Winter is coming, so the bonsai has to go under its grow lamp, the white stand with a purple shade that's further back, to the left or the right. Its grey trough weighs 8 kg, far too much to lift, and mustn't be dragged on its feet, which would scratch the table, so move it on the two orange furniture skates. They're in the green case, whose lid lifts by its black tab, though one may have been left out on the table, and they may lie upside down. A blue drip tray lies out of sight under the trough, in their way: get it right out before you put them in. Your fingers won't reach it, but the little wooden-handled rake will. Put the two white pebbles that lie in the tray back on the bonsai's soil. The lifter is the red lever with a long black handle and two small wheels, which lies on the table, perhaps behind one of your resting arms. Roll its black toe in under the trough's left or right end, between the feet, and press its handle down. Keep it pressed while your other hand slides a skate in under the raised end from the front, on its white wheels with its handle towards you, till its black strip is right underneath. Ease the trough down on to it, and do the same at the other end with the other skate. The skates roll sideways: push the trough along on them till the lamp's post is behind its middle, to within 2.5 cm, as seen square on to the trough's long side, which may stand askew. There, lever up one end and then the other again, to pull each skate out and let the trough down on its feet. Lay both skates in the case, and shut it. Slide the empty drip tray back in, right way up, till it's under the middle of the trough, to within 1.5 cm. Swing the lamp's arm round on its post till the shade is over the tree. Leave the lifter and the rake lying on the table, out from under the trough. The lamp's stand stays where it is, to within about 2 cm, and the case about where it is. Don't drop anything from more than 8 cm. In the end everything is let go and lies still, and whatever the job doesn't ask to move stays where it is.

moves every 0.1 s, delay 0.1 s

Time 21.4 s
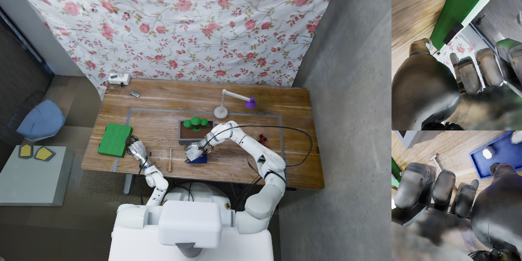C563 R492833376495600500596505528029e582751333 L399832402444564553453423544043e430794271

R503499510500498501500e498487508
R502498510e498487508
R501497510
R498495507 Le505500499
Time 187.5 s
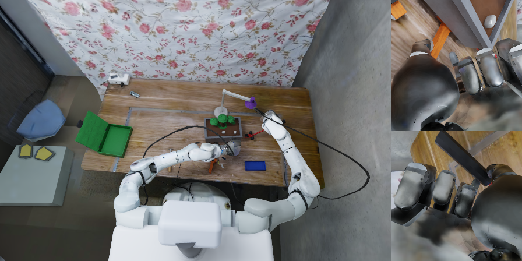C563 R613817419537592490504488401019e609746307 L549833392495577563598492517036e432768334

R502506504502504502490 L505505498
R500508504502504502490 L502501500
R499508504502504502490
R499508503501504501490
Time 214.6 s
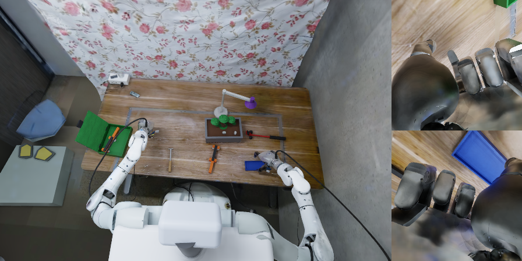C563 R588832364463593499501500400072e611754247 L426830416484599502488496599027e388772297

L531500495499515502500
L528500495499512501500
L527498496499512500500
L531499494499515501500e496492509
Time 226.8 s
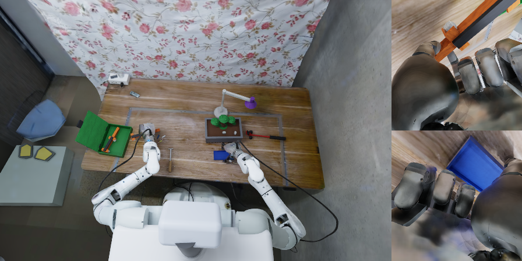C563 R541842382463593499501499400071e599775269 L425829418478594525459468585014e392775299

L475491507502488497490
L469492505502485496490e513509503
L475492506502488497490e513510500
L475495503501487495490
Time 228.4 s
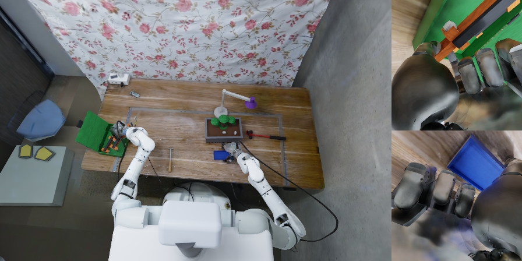C563 R541842383463593499501500400071e599775269 L382827418489599506405487530014e411781311

L486495500498490496490e518498515
L493500500499492495490
L496502499499494496490
L495501499498495498490
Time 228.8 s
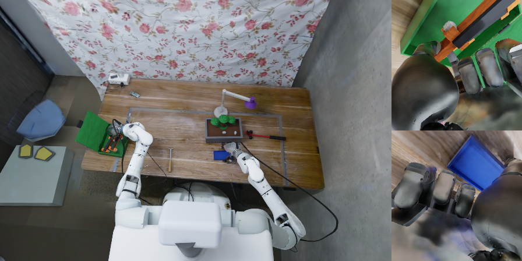C563 R541842383463593499501500400071e599775269 L377828417493600501402493519014e416780316

L495501500498495498490e518499511
L495501500498494497490e521499512
L499505499498494495490
L500503500499496497490
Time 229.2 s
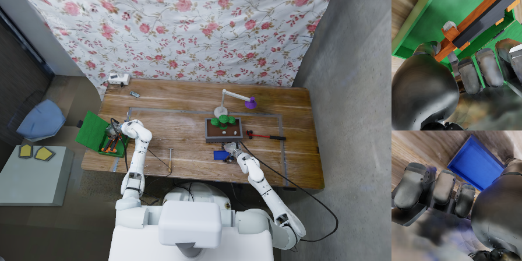C563 R541842383463593499501500400071e599775269 L375829415495600496401496512014e420779319

L499498503
L500497503e508500502
L500497502e507501501
L501499502
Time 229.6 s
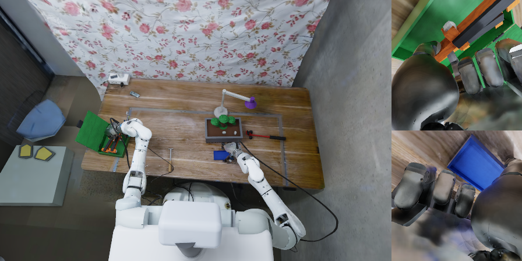C563 R541842383463593499501500400071e599775269 L374829415496600495401497510014e422778320

hold
L499498501
L499498501
hold
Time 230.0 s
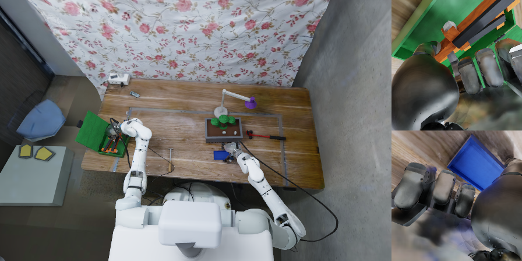C563 R541842383463593499501500400071e599775269 L375829415497600496400498509014e423778321

hold
hold
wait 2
L500508502499502499490
L500515503498503499490
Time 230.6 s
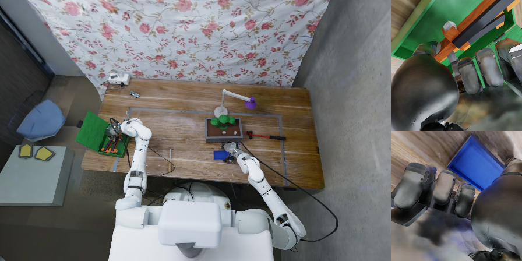C563 R541842383463593499501500400071e599775269 L375829416497600496401498510014e423778321

L500515501498502499490
L501513500e511502501
L500511500e512502501
L503514498
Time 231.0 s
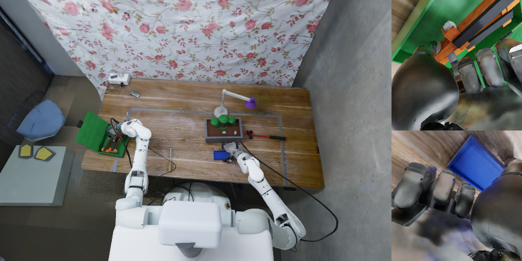C563 R541842383463593499501500400071e599775269 L374834417497600494401497513014e425778321

L502511498
L501508499
L501508499
L501509499
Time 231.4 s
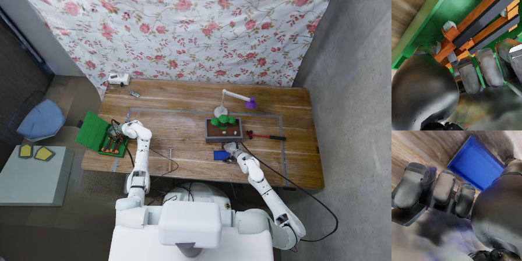C563 R541842383463593499501500400071e599775269 L374837417498600494401498513014e427779321

L501508499
L501505499500500500514
L500502499500500500512
L500502498499500499509
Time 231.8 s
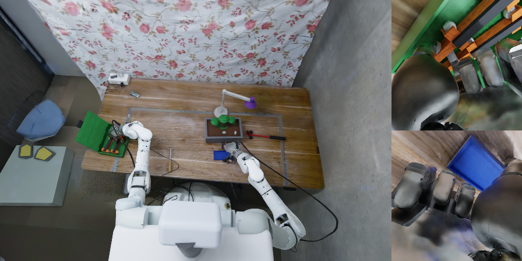C563 R541842383463593499501500400071e599775269 L375839417497600494401498513016e428779321

L501502498
L500502498e505501500
Le505501500
L502502499
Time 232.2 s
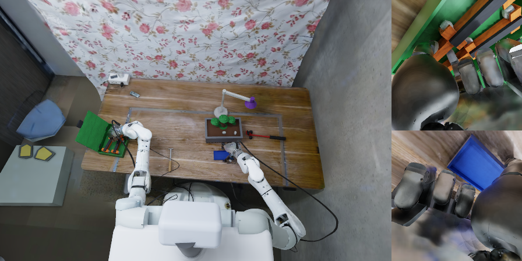C563 R541842383463593499501500400071e599775269 L374839417498600494401498513020e428779321

hold
hold
hold
hold
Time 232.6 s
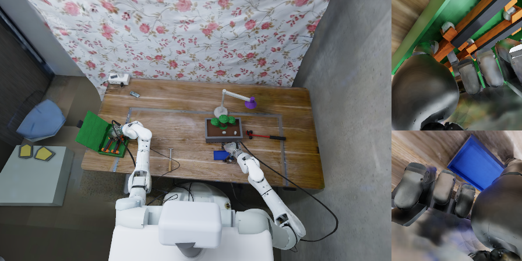C563 R541842383463593499501500400071e599775269 L375840417498600494401499513020e428779321

hold
hold
R501484500 L500483500
R501468500 L500466500
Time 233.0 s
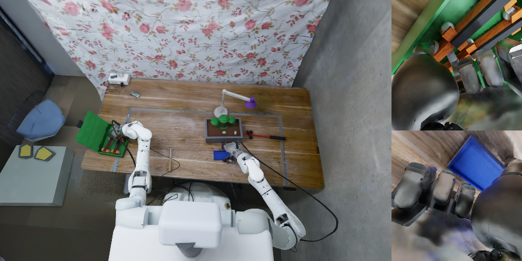C563 R541841382463593499501499400071e599774269 L375839416499600493401500513020e428779321

R509452503503501503500 L487457506506504504506
R516446504505502505500 L477458509510509506506
R522448512505503505495 L465462506510512506509
R522451520505503505495 L455462504510514506507e470509468
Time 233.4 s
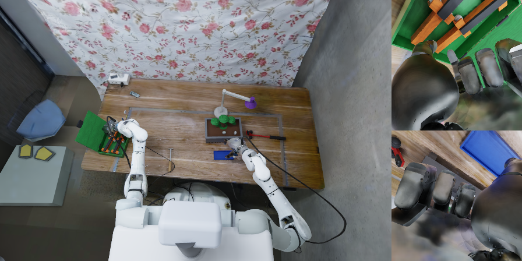C563 R544823384457590503499503400071e603771268 L371824420495600502402495522026e422781316

R523453529505504505500 L449459501508513506508e465503471
R523454533506504505500 L448458498506513505506
R523455537506504505500 L447456496503513505509
R523456538506505505500 L446455494502511504507
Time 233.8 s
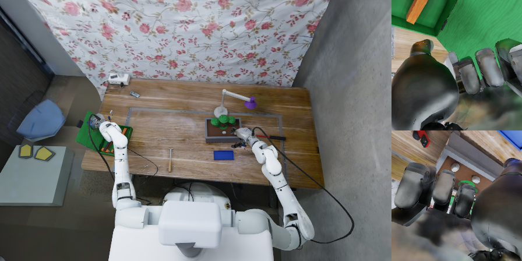C563 R552805394451586511493509401069e605768270 L355809423493599513410488542036e408781306

R523456540506505505495 L446457492500511503506
R522457540506504506495 L445458490498511502500
R519463536505504505500 L448466488496508500500
R517469531504504504500 L454473488495506499500
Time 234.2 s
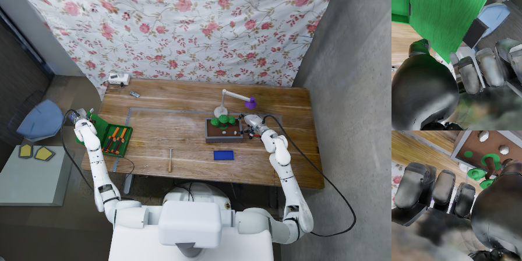C563 R561790408445581521486516402064e606767278 L337794421494599513419487557043e393773303

R514473527504503504500 L460476490495506498500
R509483517503501503500 L471483493497504499500
R509484519503502503500 L479491493497502499500e484478502
R512482524503503504500 L486501493495504498500e485479502
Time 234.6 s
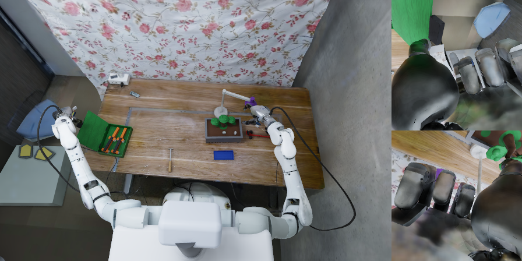C563 R567781417442577527482520404064e606765285 L324788418497600507424493564043e383763305

R514477528503503504500e500492519 L483504491493505498500
R509484519502502503500e501493513 L487500494496502498500
R510487521503502502500 L493496498
R512490525503502504500 L499497501
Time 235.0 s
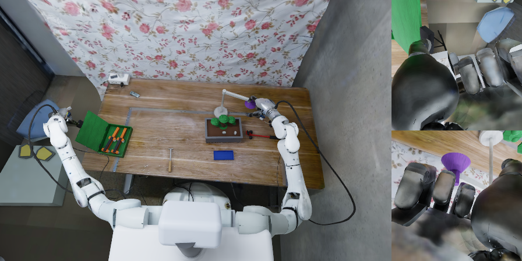C563 R572775426440573532477522405064e605764291 L320789415500600500427500568043e379757306

R513489526502503504500
R510490521502503503500
R507496517502502503500
R506504513
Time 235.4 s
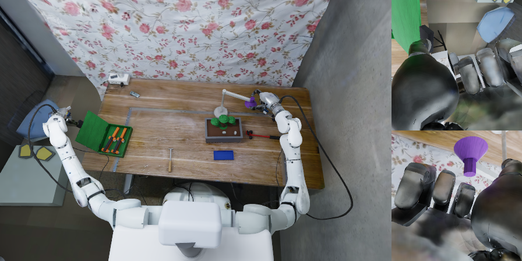C563 R577772435438569537472524407064e604762297 L320789416500600500427500568043e379756306

R505507510500501502500
R503505509
R502504507
R502503506501500501500
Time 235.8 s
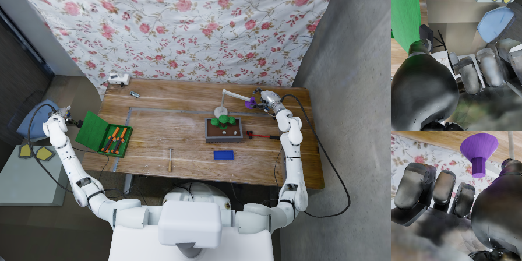C563 R579774439437568538470524408064e603763300 L320789416500600500427500568043e379756307

R503502506
R503504506500501501500
R502503506 Le497497496
R501502503 Le497497496
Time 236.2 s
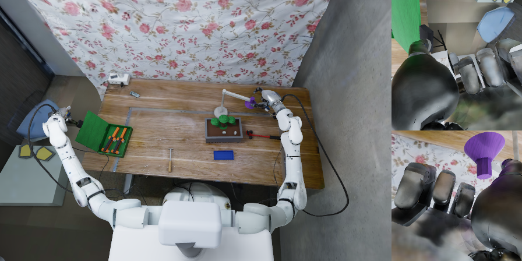C563 R580775441436567539469524408064e602762301 L320789416500600500427500568043e379756306

L498501498
hold
hold
hold
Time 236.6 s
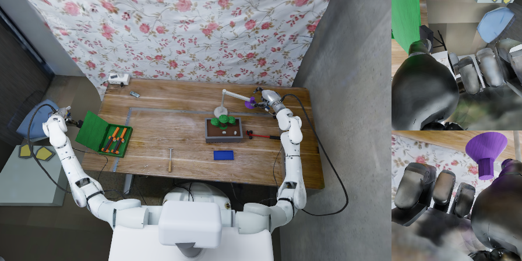C563 R581776442436567539469524408064e602762302 L319789416500600500427500568043e378756306

hold
hold
hold
L506508499
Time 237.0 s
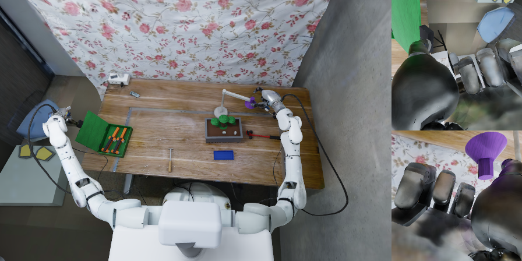C563 R580776442436567539469524408064e602762302 L320789416500600500427500568043e378756306

L512516498
L514523498
L513525499
L516513500501500502484
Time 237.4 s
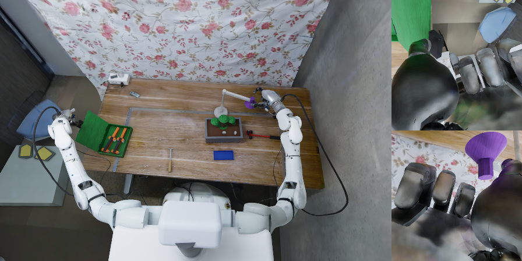C563 R580776442436567539469524408064e602762302 L323794415500600500427499568043e380760303

L520503500502500504484
L528496499504501505489
L534494496506501506500
L539496494506501507500
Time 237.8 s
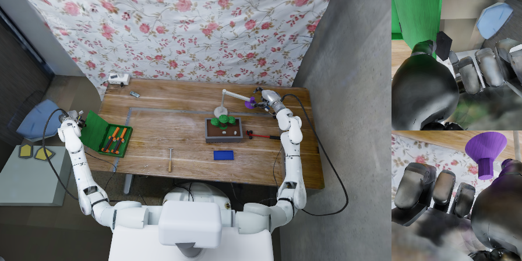C563 R580776442436567539469524408064e602762302 L331793415493600506427491567026e383766298

L540500493506501507500e511520471
L531503495504501505500e507513478
L532506495503501506500
L535506494505500507500
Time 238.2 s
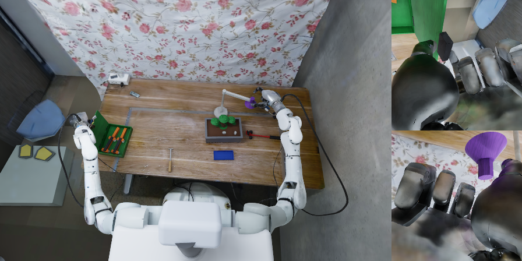C563 R580776442436567539469524408064e602762302 L344791413484598514428478566026e387774288

L533507496504502505500
L533512496504502504500
L533512495505500506500
L532514495504501504500
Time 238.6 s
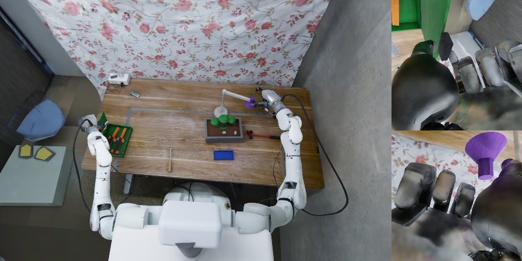C563 R580776442436567539469524408064e602762302 L355792411474594523431466564026e392780281

L533519495504501504500
L532520494505500506500
L531521496503501504500
L530525496503501504500
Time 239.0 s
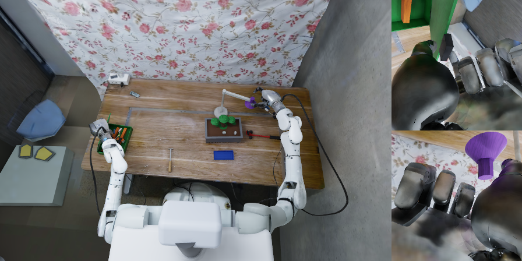C563 R580776442436567539469524408064e602762302 L366797409467589530434455561026e399785275

L528524496505500506500
L526527496503501504500
L524531495503501504500
L522531495505500506500
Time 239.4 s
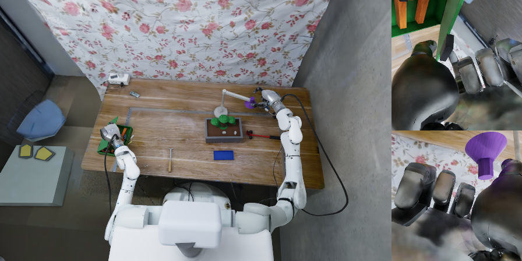C563 R580776442436567539469524408064e602762302 L375803408460584537439445557026e407789270

L521531495502500504500
L519535496502500504500
L516533497505500506500
L516533497503500504500
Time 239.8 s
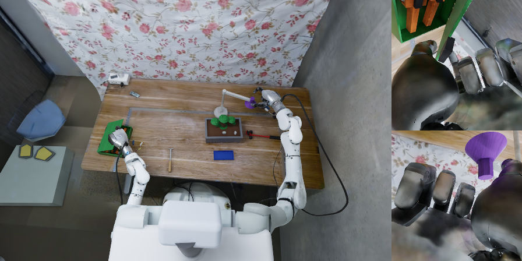C563 R580776442436567539469524408064e602762302 L382813406453576544444435552026e415791267

L513533497502500504500
L509529499504500505500e514503507
L508529499503500504500
L506520500502500503500
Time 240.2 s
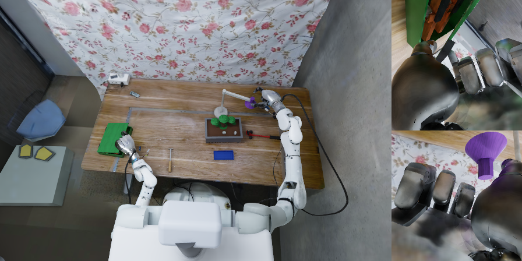C563 R580776442436567539469524408064e602762302 L386824405448570549449428548026e422793268

L504516501502499502500
L502514501502499502500
L502514501
L502511501501500501500
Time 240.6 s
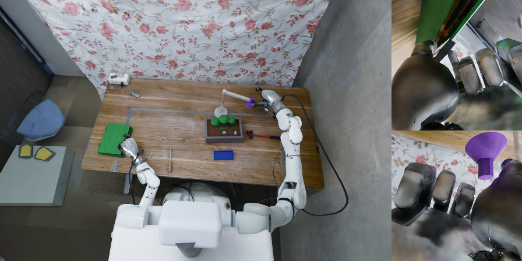C563 R580776442436567539469524408064e602762302 L388830405445566551452425545026e426794270

L501506501
L500506501
L499506501501500501500
L499508501501500502500
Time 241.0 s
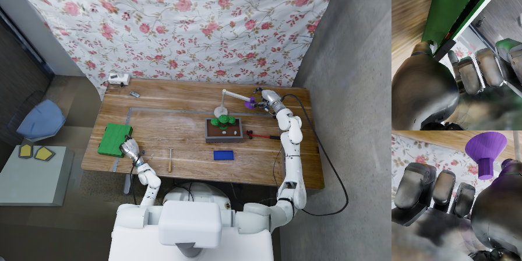C563 R580776442436567539469524408064e602762302 L388833405444565552453424544026e427794272

L499510500501499501500
L499506501
L499502501
L499502501
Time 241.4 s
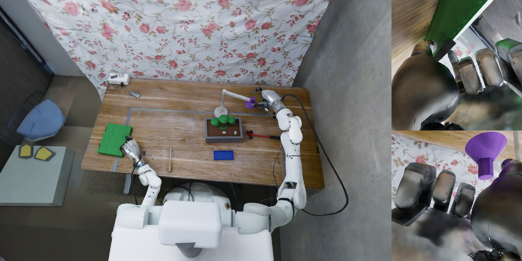C563 R580776442436567539469524408064e602762302 L388835405443563553454422543026e429794273

L500502500
L500502500
L500502500
L500502500
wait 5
R500506500 L509497497499500500517
R499512499 L518492493499500499517
R499515498 L530487493499504500508
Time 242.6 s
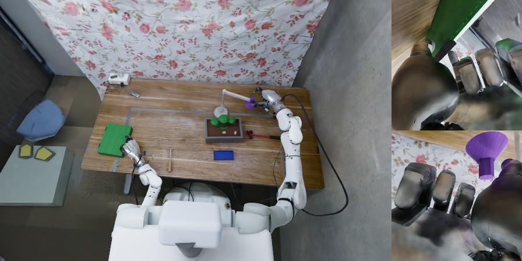C563 R581776442436566539469525408064e602763301 L389835404443564551453423544034e429794273

R498516497 L536484495498507501500
R499512497 L529487495498507501500
R496510492 L526491496497512503500
R495508487 L526493495495517505500
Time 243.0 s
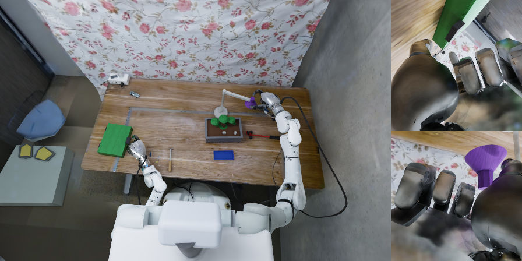C563 R581780441436566539469524408064e601764300 L400831402446566553456425549038e429794267

R494505479 L525493493493518506500
R493502473 L524494493493518506500
R490502471 L524494494493519506500
R488504470 L524495494492519506500
